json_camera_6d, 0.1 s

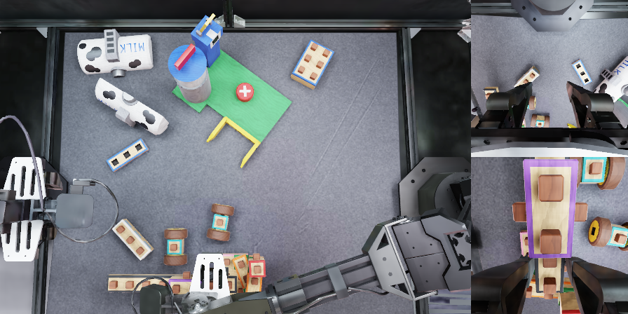R -38 249 699, 1 11 99, 0 -99 11, 31. L -314 85 633, 4 12 99, 0 -99 12, 53. Camera 844, 0 -12 -99
{"right": {"position": [-0.038, 0.249, 0.699], "rotation": [-1.000, 0.001, 0.011, 0.000, -0.994, 0.109], "gripper": 0.031}, "left": {"position": [-0.314, 0.085, 0.633], "rotation": [-0.999, 0.006, 0.039, -0.001, -0.993, 0.120], "gripper": 0.053}}

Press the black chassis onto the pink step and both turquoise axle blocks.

{"right": {"position": [-0.040, 0.260, 0.741], "rotation": [-1.000, -0.006, -0.002, 0.005, -0.993, 0.116], "gripper": 0.000}, "left": {"position": [-0.313, 0.087, 0.639], "rotation": [-1.000, 0.002, 0.008, -0.001, -0.993, 0.120], "gripper": 0.054}}
